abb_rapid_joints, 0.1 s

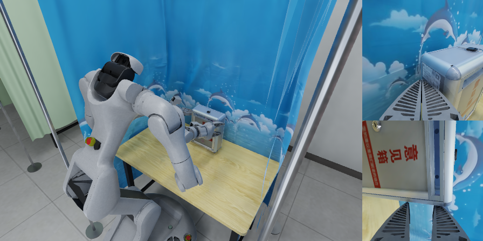R joints -51 -27 -52 -117 -85 -66 31, 568 -149 221, 93 -16 -34, 33 -5 94, 60. L joints 60 11 4 -114 -1 31 -26, 614 93 220, 82 -46 -34, -49 -87 -2, 0. Camera -448 -683 1050, 63 54 -56, 65 -76 0
T_ROB_R: MoveAbsJ [-50.7,-26.7,-52.2,-116.5,-85.3,-66.1,31.2], vmax, fine, tool0;
T_ROB_R: g_MoveTo 59.6;
T_ROB_L: MoveAbsJ [59.7,10.8,3.6,-113.7,-0.8,30.5,-25.7], vmax, fine, tool0;
T_ROB_L: g_MoveTo 0.0;

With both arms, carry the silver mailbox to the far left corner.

T_ROB_R: MoveAbsJ [-51.2,-26.2,-51.1,-118.5,-88.8,-64.0,35.3], vmax, fine, tool0;
T_ROB_R: g_MoveTo 59.4;
T_ROB_L: MoveAbsJ [59.2,10.9,3.7,-116.1,-1.5,33.2,-27.0], vmax, fine, tool0;
